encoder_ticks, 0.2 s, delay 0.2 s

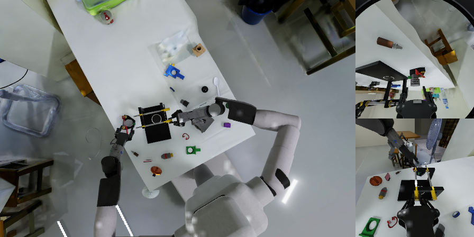R joints 34 55 -60 -103 44 15 26, 421 -28 125, 31 81 -49, 93 -36 0, 14. L joints -57 60 79 -90 117 -27 13, 518 199 86, 52 -48 -71, 68 73 0, 52. Camera 352 -34 1318, 5 -2 -100, -55 -84 -1
2439,2672,1370,875,2550,2223,2343,14,1398,2735,2941,1026,3379,1737,2198,52

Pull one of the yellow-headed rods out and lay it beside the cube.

2436,2679,1369,875,2551,2216,2345,0,1398,2735,2941,1026,3379,1737,2198,53
